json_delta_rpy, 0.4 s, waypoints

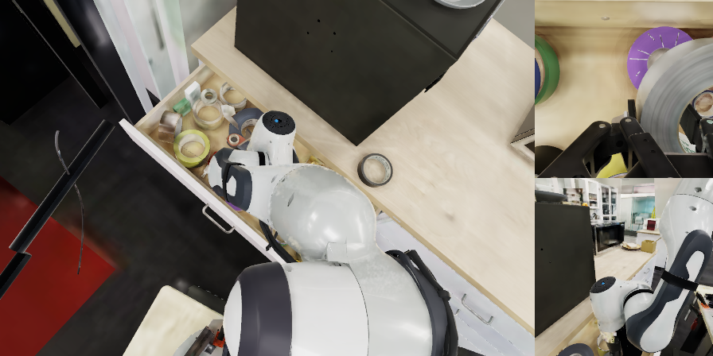R 476 256 -107, -18 -2 -98, 21 98 -5, 42. Camera 252 233 811, 29 -1 -96, 45 -88 15

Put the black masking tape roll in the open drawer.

{"arm": {"position": {"x": 14.9, "y": -21.1, "z": 121.9}, "rotation": {"roll": 1.3, "pitch": -1.6, "yaw": 0.0}, "grip": 0.64}}
